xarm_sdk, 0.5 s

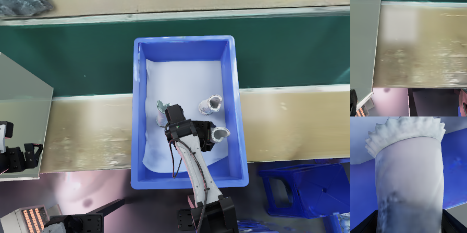R 311 -291 152, 14 -69 -71, 96 -8 27, 55. L 270 294 315, 46 -1 -89, 2 -100 2, 98. Camera 179 -148 965, 25 -1 -97, -5 -100 0
right.set_servo_cartesian([311.3, -290.9, 152.2, 159.2, 40.8, 71.0])
right.set_gripper_position(475)
left.set_servo_cartesian([270.1, 293.9, 314.5, 178.9, -27.5, 1.6])
left.set_gripper_position(850)

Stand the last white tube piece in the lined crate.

right.set_servo_cartesian([311.5, -292.2, 116.7, 163.9, 50.2, 82.5])
right.set_gripper_position(122)
left.set_servo_cartesian([270.1, 293.8, 314.8, 178.9, -27.6, 1.6])
